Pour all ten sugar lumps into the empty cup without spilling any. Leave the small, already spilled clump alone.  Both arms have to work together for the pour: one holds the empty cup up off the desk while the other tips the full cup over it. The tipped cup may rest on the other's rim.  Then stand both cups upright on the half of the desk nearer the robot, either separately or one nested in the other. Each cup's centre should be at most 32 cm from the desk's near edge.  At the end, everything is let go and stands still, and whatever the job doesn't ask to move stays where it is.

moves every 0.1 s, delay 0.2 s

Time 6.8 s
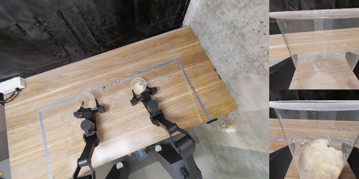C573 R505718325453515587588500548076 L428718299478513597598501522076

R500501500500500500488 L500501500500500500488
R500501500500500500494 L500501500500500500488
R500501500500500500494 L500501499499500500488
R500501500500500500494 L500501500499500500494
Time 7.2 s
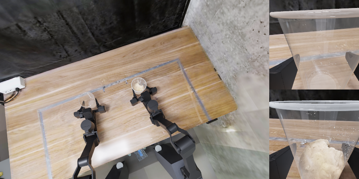C573 R505718325453515587588500548072 L428718299478513597598501522070

R500502500499500500504 L500500500500500500494
R500497500 L501496499500500500494
R500494499 L502492499500500500504
R499490499501499498500 L505490497499501500500
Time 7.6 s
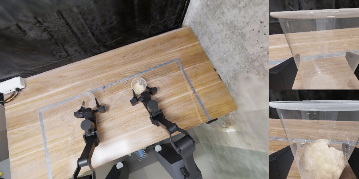C573 R505718325453515587588500548071 L428718299478513597598501522070

R498487500503498497500 L509489497499502500500
R499486500504498497500 L511490496499503501500
R498487499503497498500 L511490497499503501500
R499490500 L506494498
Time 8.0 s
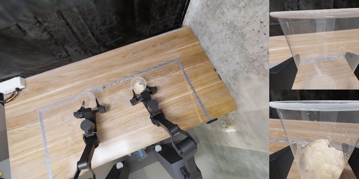C573 R505714325452515586587497549071 L430714299480514597598501521070

R498492500503498497500 L507495497498503500500
R497488500505497495500 L511496496497505501500
R496486499506496495500 L514495495497506501500
R496486499506496496500 L514495496497506501500
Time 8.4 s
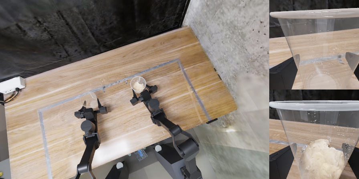C573 R504711325450514585585492552071 L434711298484515597599502516070

R498490500504497496500 L512496497498505501500
R497488500504496496500 L512497497498505501500
R496489499505496495500 L513497495498505501500
R496488499506496495500 L515496495497505501500
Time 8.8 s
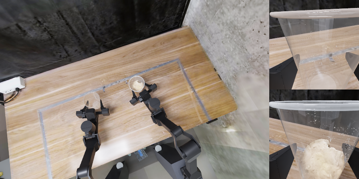C573 R503706324446512583582484555071 L439709296491518598600503509070

R495487498506496495500 L514497495497505501500
R495488499505496496500 L512497496498504501500
R495490499504497496500 L513498496498505501500
R494487499505496496488 L514498496497505501500
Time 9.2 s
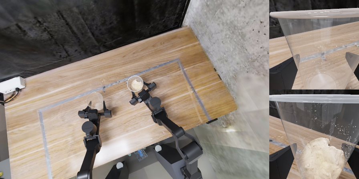C573 R501702324442510581578476558071 L444707295497521598600504502070

R493490498505496495488 L514497495497506501500
R493489498506496495488 L515499495497506500500
R494488498505497496488 L512498496498505500500
R494491499504497496494 L512499496498504501500
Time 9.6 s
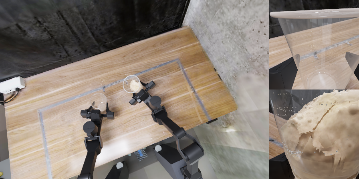C573 R498698323438509578572466561052 L450706293505525597600505494070

R494491499505496495494 L514498496498505501500
R492489498506495495488 L515499495497506501500
R492489498506496495494 L514499495497506501500
R493491498504497496494 L513498496498505501500
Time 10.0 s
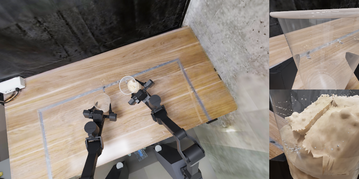C573 R496694322435508575566458562051 L455705292511527596599505487070

R493492498504497496494 L512499496498504501500
R494493498504497496504 L511500496498504501500
R495492499504497497500 L510500496498504501500
R494493499504497497500 L510500497498504500500
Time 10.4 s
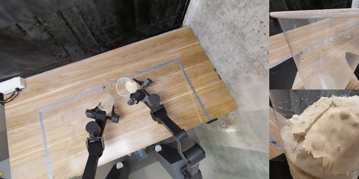C573 R493691322432508573561451562051 L460704290517530594598506480070

R494494499503497497500 L508499497499503500500
R495494499503498498500 L508500498499503500500
R496494499503498498500 L507499498
R497495499502499498500 L507498498499502501500
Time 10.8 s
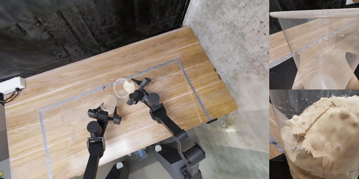C573 R490689321429508570556445562051 L463704289521532592597506476070

R498496500 L504499498
R498497500501499499500 L503499499
R497497499502498499500 L504500499499502500500
R497496499502499499500 L505500498
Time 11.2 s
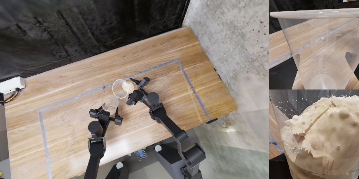C573 R489688321428508569553443562051 L466704288523534591596506473070

R497497500502499498500 L504500498499502500500
R497497500 L504499498
R497497499502498499500 L505501498499502501500
R497496499502498499500 L504500498
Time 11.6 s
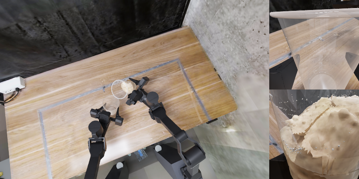C573 R488687320427508568551440562051 L467704288525534590596506471070

R497497500502499498500 L505500498499502500500
R496496499502499498500 L505498499
R497496499502499499500 L505499499499502500500
R498497500502499499500 L505499498
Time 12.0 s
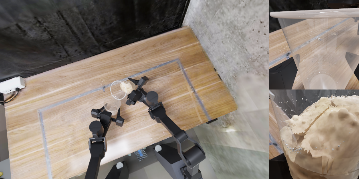C573 R487686320426508566548438562051 L469704287527535589595506469070

R498497500 L502500499500501501500
hold
hold
hold
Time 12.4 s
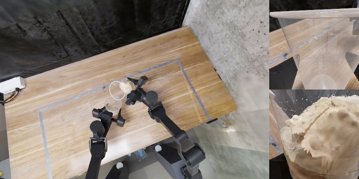C573 R486685320425508566547436561051 L470703287529536589594506467070

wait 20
R500501500499499502500
R501501501498500504500
R501501501496500508500
R501502501494500511500
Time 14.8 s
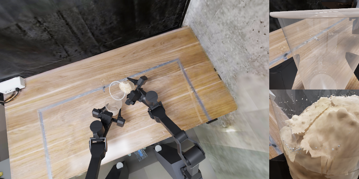C573 R486685320425507566548437561051 L470703287529536589594506467070

R502502502493500514500
R502502503492500515500
R502502502492500515500
R502502502492500514500
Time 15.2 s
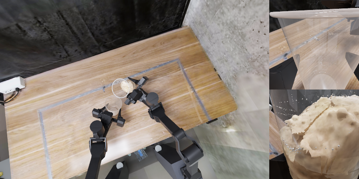C573 R486685321425500566557450565051 L470703287529536589594506467070

R502502502493500514500
R502502503492500515500
R502502503492500515500
R502502502492500515500
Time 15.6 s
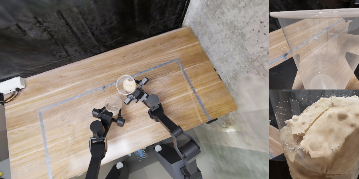C573 R487686322426492567566470569051 L470703287529536589594506467070

R502501502493500514500
R502501502493500513500
R501501502495500510500
R501501501497500507500
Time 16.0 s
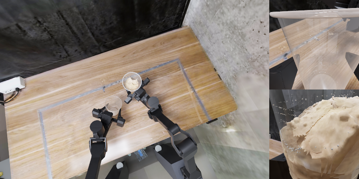C573 R489686323429484569570491571051 L470703287529536589594506467070

R500500500499500503500
hold
hold
hold
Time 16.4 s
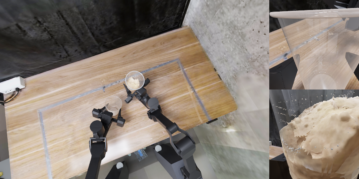C573 R489687323431481569571500571051 L470703287529536589594506467070

hold
R500501500500500500514
hold
R501500500500500500495
R500500500499500500488
R500500500500500500488
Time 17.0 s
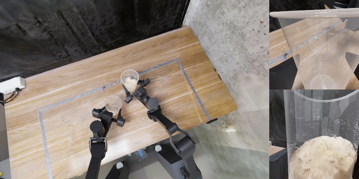C573 R489687323431481570571500571066 L470703287529536589594506467070

R500500500500500500488
R500500500500500500494
R500499500500500500494
R500499500500500500494
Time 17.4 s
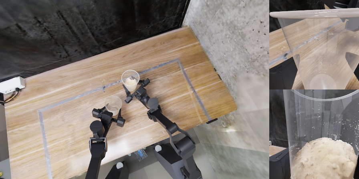C573 R489687323431481570571500571063 L470703287529536589594506467070

R500500500500500500504
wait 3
R500500500500499500506
hold
hold
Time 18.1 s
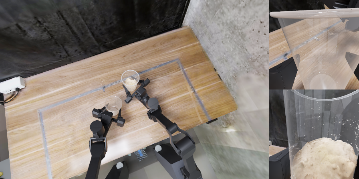C573 R489687323431481570571500571063 L470703287529536589594506467071

hold
hold
R500499500500500500508
hold
hold
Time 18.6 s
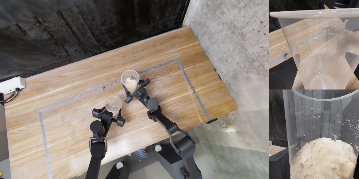C573 R489687323430481569571500571064 L470703287529536589594506467071

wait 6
R500501500500500500505
hold
hold
hold
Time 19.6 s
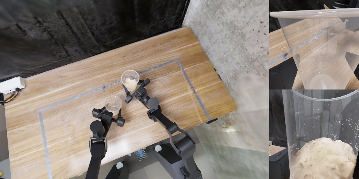C573 R489687323430481569571500571065 L470703287529536589594506467071

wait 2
R501500499503502498500
R502500498505503495500 L501500500500501500500
R504501497509504491500 L500499501501501501500
R505501496511505489500 L499500501
R505500495512505489500 L499500501502501501500
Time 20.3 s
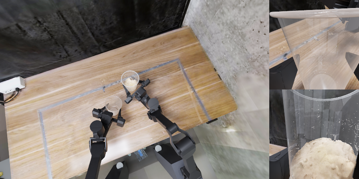C573 R490687323431481570572493569065 L471703287529536589594507466071

R505500495512505490500 L499499502502501501500
R504500497508503493500
R503499497507503494500 L500499501501501501500
R504500497507504493500 L499499501
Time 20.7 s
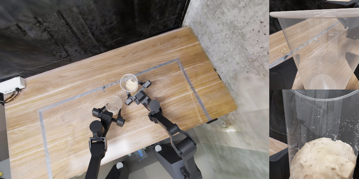C573 R491687321432480571573474563065 L470703287530535589593508465071

R504501497508504492500 L499499501501501501500
R504500497508504493500
R503500497508503493500 L499499501501501501500
R503500497508503492500 L499499501502501502500
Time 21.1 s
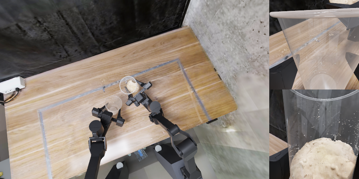C573 R492687320433479572573460556065 L470703288530534589593510464071

R503500498505502495500 L500500501
R503501498505503495500
R504501497507503494500 L499499501
R503500496508504493500 L499499501501500501500
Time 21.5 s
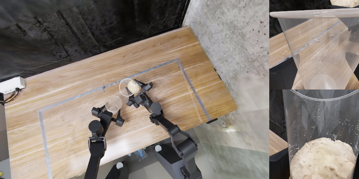C573 R493686318434478572570448548065 L470703288531533589592512463071

R503500498505503495500 L498499501
R503500498505502495500
R503500497507503494500 L500499501501501501500
R503501498506503494500
